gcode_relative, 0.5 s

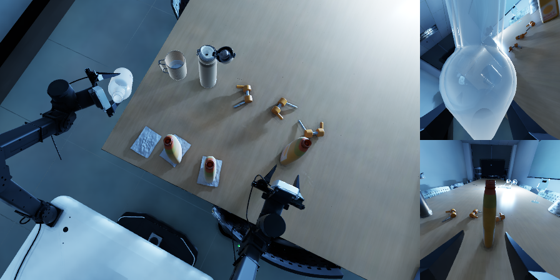R 493 -365 145, 99 2 -11, 2 -100 -2, 72. L 510 259 159, 81 -57 -13, -50 -54 -68, 72. Camera 306 -190 973, 21 11 -97, 46 -89 0

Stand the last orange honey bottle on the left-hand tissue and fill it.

T1 G91 G1 X73.7 Y-6.0 Z-1.2 A0.0 B-0.1 C0.2 S72.2
T2 G91 G1 X0.0 Y0.0 Z0.0 A0.0 B0.0 C0.0 S31.1
